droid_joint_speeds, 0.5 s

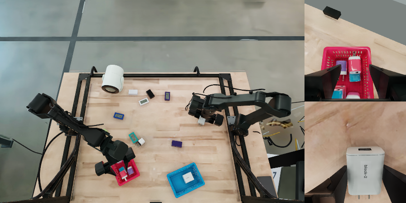R joints -20 81 36 -45 0 93, 65 -276 20, 0 0 -100, -39 -92 0, 37. L joints -27 88 48 -17 22 -151, -225 170 89, -56 -28 -78, -45 89 0, 53. Camera -292 21 1027, 43 0 -91, 0 -100 0

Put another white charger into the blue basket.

[0.00, -0.07, 0.09, -0.16, 0.00, 0.01, 1.00, 0.00, 0.00, 0.00, 0.00, 0.00, 0.00, 0.32]
